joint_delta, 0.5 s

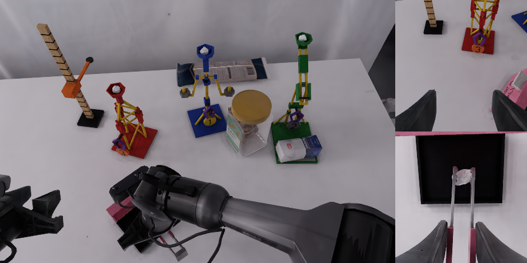R joints 68 117 -92 -1 60 25, 211 103 86, 10 14 -99, 61 -79 -5, 25. L joints 29 44 -29 -49 49 62, 233 293 213, 78 -15 -61, -19 -98 0, 47. Camera 3 5 707, 58 1 -82, -4 -100 -4

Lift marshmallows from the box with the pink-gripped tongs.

R308353574499542428495 L500500500500500500501
